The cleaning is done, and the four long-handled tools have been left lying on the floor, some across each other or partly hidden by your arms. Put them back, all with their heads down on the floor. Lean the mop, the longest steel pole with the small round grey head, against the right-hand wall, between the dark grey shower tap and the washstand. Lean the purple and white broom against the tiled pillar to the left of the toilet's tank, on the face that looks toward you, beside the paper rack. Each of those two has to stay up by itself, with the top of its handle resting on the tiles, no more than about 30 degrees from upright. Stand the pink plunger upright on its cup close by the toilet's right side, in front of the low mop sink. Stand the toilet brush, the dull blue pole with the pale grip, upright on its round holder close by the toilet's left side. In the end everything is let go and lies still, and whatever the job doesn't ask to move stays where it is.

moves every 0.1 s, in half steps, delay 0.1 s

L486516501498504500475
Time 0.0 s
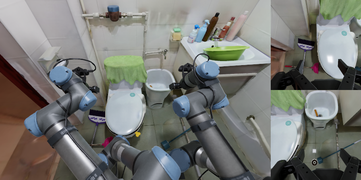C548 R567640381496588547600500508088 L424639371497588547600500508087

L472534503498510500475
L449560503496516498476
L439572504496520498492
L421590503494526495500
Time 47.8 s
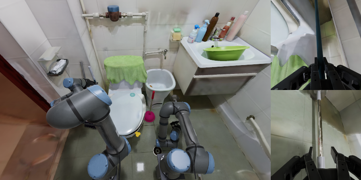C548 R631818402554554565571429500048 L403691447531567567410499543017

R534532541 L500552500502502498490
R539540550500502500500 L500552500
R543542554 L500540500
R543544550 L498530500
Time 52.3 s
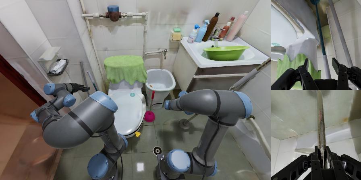C548 R652733391574566487524492597023 L391679422532566567410500543062

R469488471483498490490
R485492487492500495490
R495496493
hold
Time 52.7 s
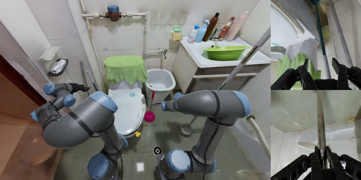C548 R647732386577561482523501597023 L391679422532566567410500543062

hold
R500496502
R500496502
hold
hold
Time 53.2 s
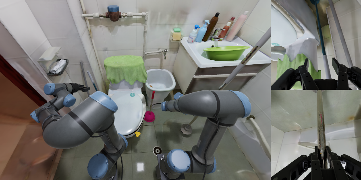C548 R647732386577561482523500597023 L391679422532566567410500543062

hold
R522496502500502498490
R542494500500504498490
R574490499500508498490
R589490496498510498490
R615488497498512498490
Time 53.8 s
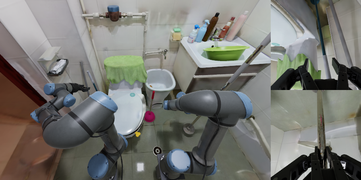C548 R655730386578560480525500597023 L391679422532566567410500543062

R627486494498512500490
R639486493500512500490
R639486493500512500490
R625496492498510504490
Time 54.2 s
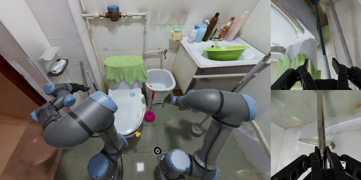C548 R678727385576559474533500595023 L391679422532566567410500543062

R609502490497510510490
R575520491497506514490
R553530493497504514490
R522526496497500510490
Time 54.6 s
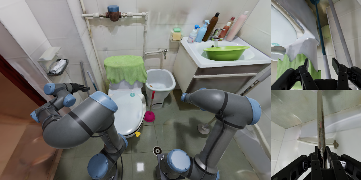C548 R696728384572563469537503593023 L391679422532566567410500543062

R510512497
hold
hold
hold
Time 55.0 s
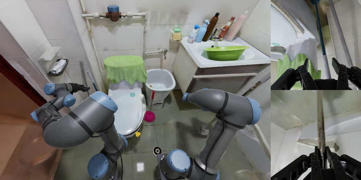C548 R698730384570565469537505593023 L391679422532566567410500543062

R514516501499500506490
R528528505497500510490
R549550511497500516490
R557560511496500518490
R565568514496500520490
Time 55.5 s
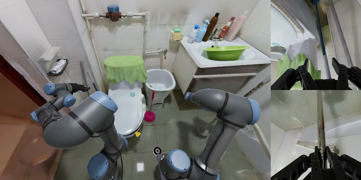C548 R703735385565568468537508593023 L391679422532566567410500543062

R565564514496500520490
R555552511494500518490
R545540508497500516490
R530526505497500510490
